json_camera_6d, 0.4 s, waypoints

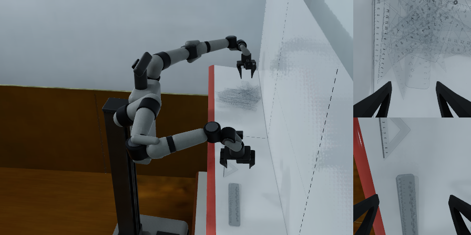R 250 196 1577, 16 67 72, 98 0 -21, 89. L 409 -241 2274, 8 92 39, -100 7 3, 59. Base. Camera 1170, 0 -83 -56
{"right": {"position": [0.250, 0.196, 1.577], "rotation": [0.136, -0.742, 0.657, 0.978, -0.004, -0.208], "gripper": 0.089}, "left": {"position": [0.409, -0.241, 2.274], "rotation": [0.000, 0.396, -0.918, -0.997, 0.070, 0.030], "gripper": 0.059}, "base": [0.000, 0.000, 0.000]}

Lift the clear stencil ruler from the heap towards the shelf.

{"right": {"position": [0.250, 0.196, 1.577], "rotation": [0.137, -0.742, 0.657, 0.978, -0.003, -0.207], "gripper": 0.089}, "left": {"position": [0.406, -0.237, 2.278], "rotation": [0.002, 0.405, -0.914, -0.998, 0.054, 0.022], "gripper": 0.060}, "base": [0.000, 0.000, 0.000]}
